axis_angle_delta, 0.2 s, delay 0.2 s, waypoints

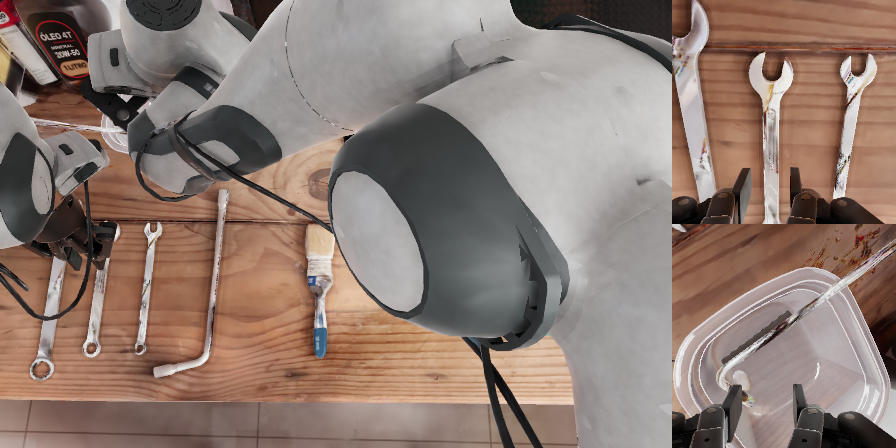R 585 194 122, 20 27 -94, 56 76 33, 41. L 362 311 66, -24 -1 -97, 1 -100 1, 32. Camera 153 -60 884, 31 1 -95, 1 -100 0

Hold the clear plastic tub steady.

right position: -3.6 -3.0 0.4
left position: 1.7 0.4 2.9; rotation: 0.34 -0.14 0.93 5.8; gripper: 3.7
